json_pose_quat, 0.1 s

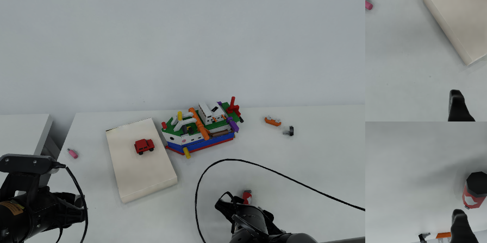R 251 -105 54, 64 -24 -73, 46 88 11, 37. L 224 261 175, 60 -8 -79, -13 -99 0, 33. Camera 37 36 585, 68 1 -73, -1 -100 -3
{"right": {"position": [0.251, -0.105, 0.054], "rotation": [0.364, 0.243, 0.898, -0.037], "gripper": 0.037}, "left": {"position": [0.224, 0.261, 0.175], "rotation": [0.020, 0.945, -0.063, 0.320], "gripper": 0.033}}

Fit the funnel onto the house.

{"right": {"position": [0.253, -0.103, 0.050], "rotation": [0.372, 0.192, 0.906, -0.066], "gripper": 0.038}, "left": {"gripper": 0.034}}
